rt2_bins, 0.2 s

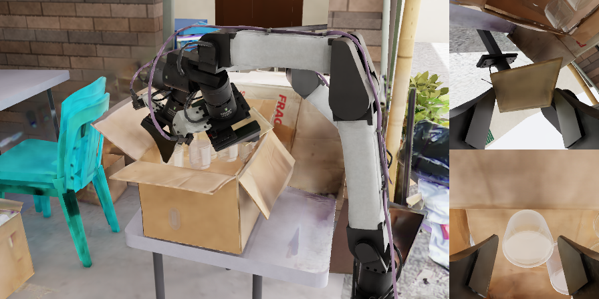R 517 -77 202, 47 0 -88, 0 -100 0, 77. L 294 38 333, 0 -62 -78, 60 -63 50, 76. Camera 72 996 693, 25 -89 -39, -96 -27 -1

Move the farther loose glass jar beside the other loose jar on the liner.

0 128 128 125 127 130 128 25 128 128 128 128 128 128 50
